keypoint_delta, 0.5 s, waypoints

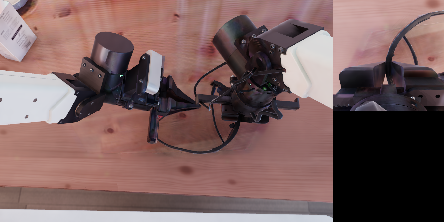R 134 550 180, 0 100 -1, -100 0 9, 8. L 52 536 199, 93 36 -8, 7 3 100, 0. Camera 624, 0 94 33, 100 0 0

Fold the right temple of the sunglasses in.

R500500500495500501506500500 L470486435500499500500499500
